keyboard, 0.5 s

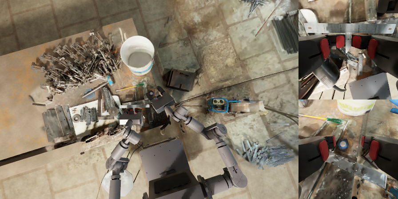R 38 1386 208, -34 76 55, 85 0 52, 106. L -149 1368 31, 1 94 35, 100 0 -2, 2. Camera 1420, 0 100 9, 100 0 0

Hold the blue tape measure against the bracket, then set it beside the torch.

R> f4 L> x2
